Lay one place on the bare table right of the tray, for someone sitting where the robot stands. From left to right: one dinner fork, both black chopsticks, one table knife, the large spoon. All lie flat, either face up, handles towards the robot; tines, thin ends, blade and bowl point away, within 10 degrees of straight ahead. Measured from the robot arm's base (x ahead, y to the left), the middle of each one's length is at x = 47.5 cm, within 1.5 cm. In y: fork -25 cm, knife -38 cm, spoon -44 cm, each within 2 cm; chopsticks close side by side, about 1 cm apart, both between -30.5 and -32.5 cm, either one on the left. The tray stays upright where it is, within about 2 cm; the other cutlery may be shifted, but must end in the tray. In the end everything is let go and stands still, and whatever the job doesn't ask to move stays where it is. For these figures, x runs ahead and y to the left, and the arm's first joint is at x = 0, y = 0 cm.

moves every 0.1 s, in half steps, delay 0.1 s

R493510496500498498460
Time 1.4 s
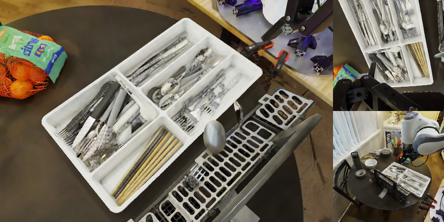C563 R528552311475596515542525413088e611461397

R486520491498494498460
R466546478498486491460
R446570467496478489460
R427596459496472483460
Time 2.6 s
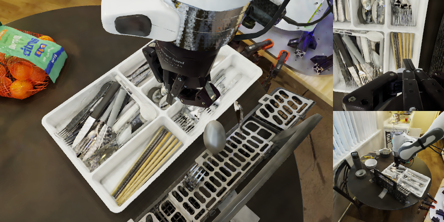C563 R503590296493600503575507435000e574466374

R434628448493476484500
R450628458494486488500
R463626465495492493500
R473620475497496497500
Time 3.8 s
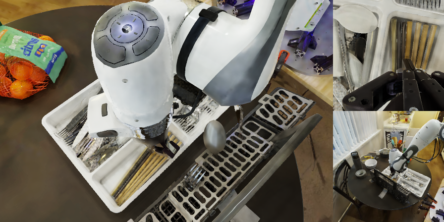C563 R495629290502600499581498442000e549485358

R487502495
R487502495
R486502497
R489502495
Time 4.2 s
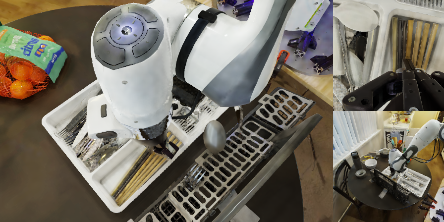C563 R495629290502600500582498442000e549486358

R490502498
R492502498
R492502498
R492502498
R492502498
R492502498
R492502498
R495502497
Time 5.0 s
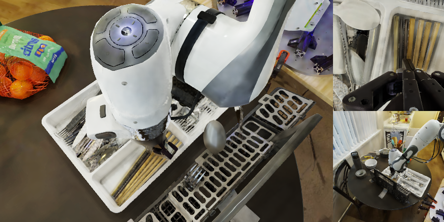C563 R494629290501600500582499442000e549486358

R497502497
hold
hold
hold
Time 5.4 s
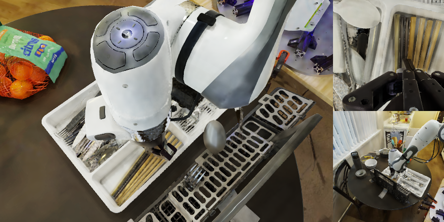C563 R493629289500600500582500442000e549486358

hold
R500502502
R501506506
R501508504
R501510504
R502510502
R502510502
R502510502
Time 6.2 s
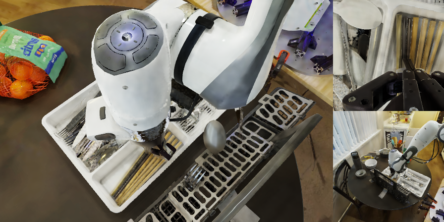C563 R493631290500600500582500442000e548487357

R502510500
R502510500
R502510500
R500510500
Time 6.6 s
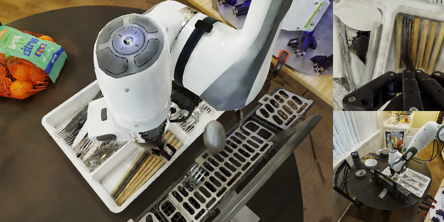C563 R494632290500600500582500442000e548487357

R500510500
R500510500
R500510500
R500510500
R500510500
R500510500
R502510500
R502510500
R502510500
R502504500
R502498500
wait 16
R502498500
R502496500
hold
hold
hold
hold
hold
hold
hold
hold
R500498502
R499498504
R499498504
R499498504
hold
hold
hold
hold
hold
hold
hold
hold
hold
hold
hold
R502500500
R502502500
hold
hold
hold
hold
R500502498500498500525
R500500498500498500525
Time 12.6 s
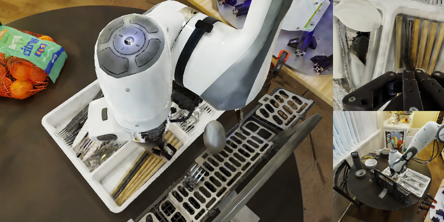C563 R494632290500600500581500442002e548487357

R500500500500500500523
R498502500500500500513
R500510502
R500518502
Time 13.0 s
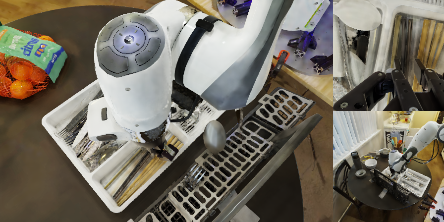C563 R494632290500600500582500442025e548487357

R500520500
R500524500
R498522500
R498522500
R498522500
R498522500
R498522500
R498522500
R498522500
R498522500
R498502500
R498482500
R498480500
R498480500
R500482500
R500484500
R500486500500500500491
R500488500500500500491
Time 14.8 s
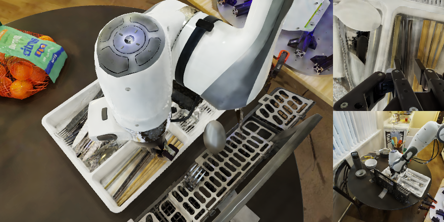C563 R494632290500600500582500442023e548487357

R500492500500500500493
R500498500
R498502500
R498504500
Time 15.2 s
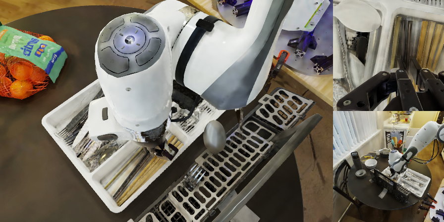C563 R494632290500600500582500442016e548487357

R497506497
R495508497
R495512497
R493518496
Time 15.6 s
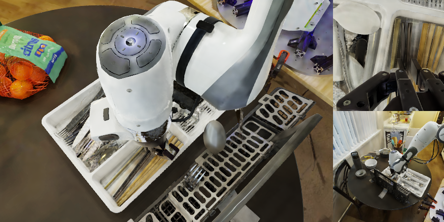C563 R495632291501600500582500442016e548488357

R493518496
R493518494
R491512494
R490510491
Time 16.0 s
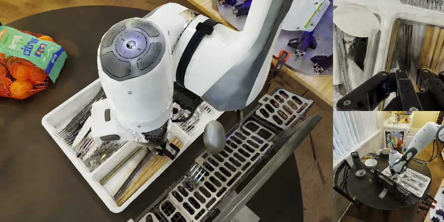C563 R495633291501600501581499442016e547488357

R490510491
R490510491
R490510491
R490510491
R490506491
R490504491
R490504491498500502484
R490504491498500502484
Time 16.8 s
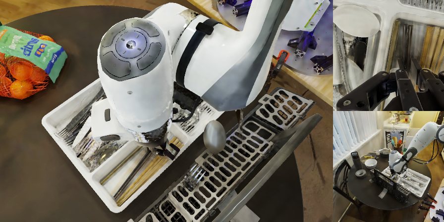C563 R495633291501600501581499442014e547488357

R490504491498500502486
R490504491498498502489
R490504491498498502489
R490504491498498502489
R490504491
R490504491
R492504492
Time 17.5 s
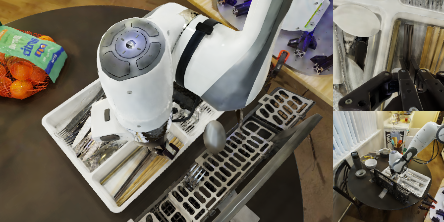C563 R495633291501600501582499442011e547488357

R492504492
R497492497
R502480502
R503458503
R505438503
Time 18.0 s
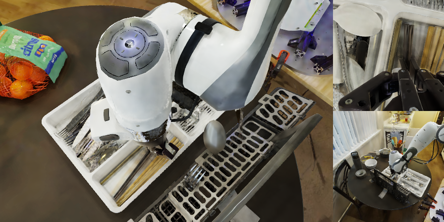C563 R494633291501600500582499443011e548487358

R503404503
R507380504
R507394506
R511420507
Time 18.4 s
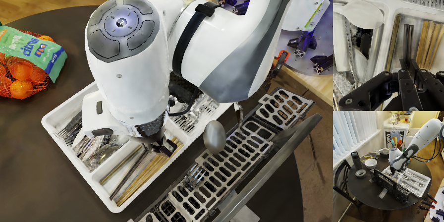C563 R493623290501600499582499443011e550484360

R514450509
R519474515
R521486517
R519486517
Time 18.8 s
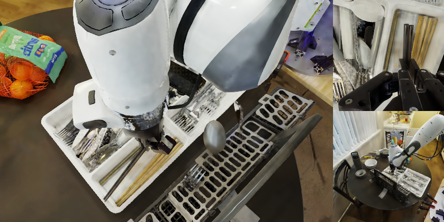C563 R493619289500600498582499443011e552481362

R517484516
R515484514
R515482514
R515482514
R515482514
R515482514
R515482514
R515482514
R512484511
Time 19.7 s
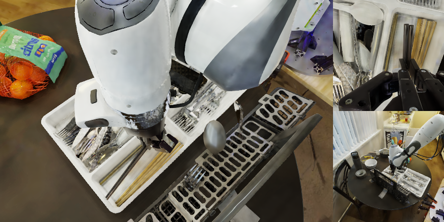C563 R494618290501600499582499443011e553480362

R508490508
R505494505
R503498503
hold
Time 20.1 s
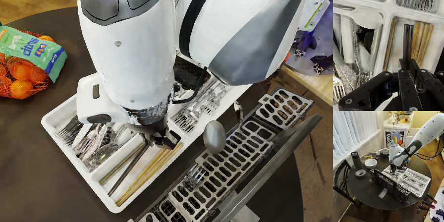C563 R495617291501600500582499443011e554479363

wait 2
R497492512502502500490
R493486523
R479470555500506500490
R469458583500508502490
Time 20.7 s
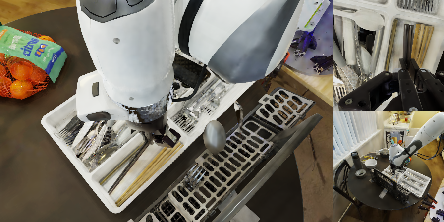C563 R494616293501600500581499442010e554478365

R459462618500508502490
R454472639500510502490
R454484649500510500490
R452492649500510502490
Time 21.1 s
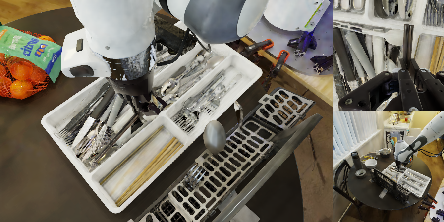C563 R487611311502600500578499438010e556474372

R451496645500510502490
R450496640499510504490
R446496638499510506490
R444496637497508505490
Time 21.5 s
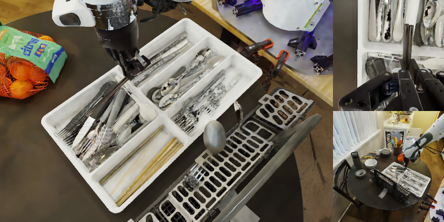C563 R480611335503600501575498434010e557471379

R440496636496508507490
R440498636496510507490
R438498636498510508490
R438498636498510508490
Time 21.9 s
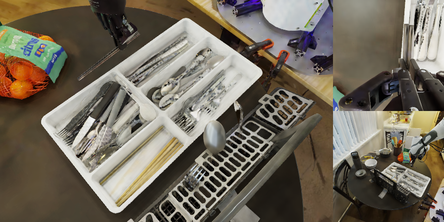C563 R473611357504600501571498430010e557470385

R437508633498510508490
R435518633498510508490
R439558605498508508490
R445598580499504506490
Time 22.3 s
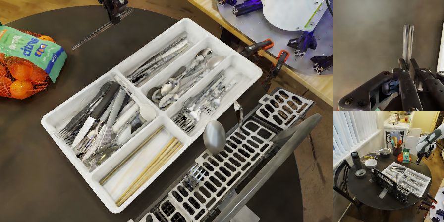C563 R467611378503600500567498426010e554471390

R454614539
R460616513
R462594497
R462568495501500506490
